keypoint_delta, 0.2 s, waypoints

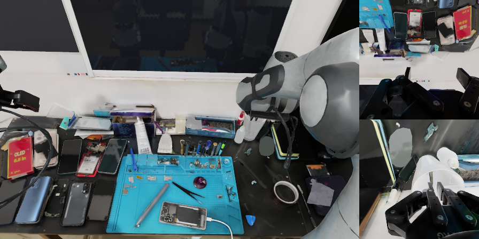R 322 708 646, 2 98 20, -99 -1 15, 14. L -393 428 411, -1 87 49, -100 -2 1, 88. Camera 827, 2 75 66, 100 -2 0

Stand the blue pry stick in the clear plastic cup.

R500494501495500500504500499
